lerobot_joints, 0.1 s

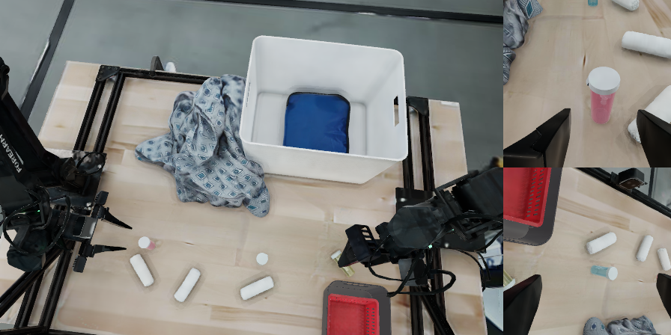R joints 31 56 50 -45 -6 -75, -145 -225 217, -39 51 -77, -14 79 60, 77. L joints -73 63 10 -7 -55 -55, -131 275 71, -4 -86 -51, -100 6 -4, 44. Camera -230 -25 873, 36 3 -93, 11 -99 2
{"right_j1.pos": 30.8, "right_j2.pos": 55.8, "right_j3.pos": 50.4, "right_j4.pos": -45.0, "right_j5.pos": -5.7, "right_j6.pos": -75.3, "right_grip.pos": 96, "left_j1.pos": -73.0, "left_j2.pos": 63.2, "left_j3.pos": 9.6, "left_j4.pos": -7.3, "left_j5.pos": -54.7, "left_j6.pos": -55.1, "left_grip.pos": 55}

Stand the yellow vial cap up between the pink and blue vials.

{"right_j1.pos": 30.8, "right_j2.pos": 55.8, "right_j3.pos": 50.4, "right_j4.pos": -45.0, "right_j5.pos": -5.7, "right_j6.pos": -75.3, "right_grip.pos": 98, "left_j1.pos": -72.4, "left_j2.pos": 62.0, "left_j3.pos": 10.0, "left_j4.pos": -8.0, "left_j5.pos": -53.9, "left_j6.pos": -54.2, "left_grip.pos": 55}
